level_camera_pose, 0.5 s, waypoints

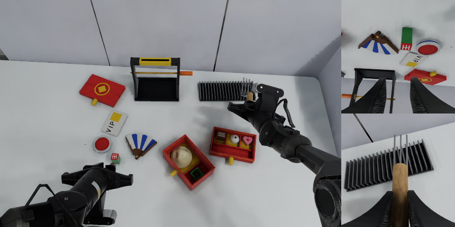R 240 719 443, -2 64 77, 96 22 -16, 16. L -163 687 233, 9 76 64, -100 7 5, 25. Camera 827, 0 87 50, 100 0 0
R560680361498564577596522484016 L459672308509576564400507505025

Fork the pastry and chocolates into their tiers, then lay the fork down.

R577687369522554581595508469000
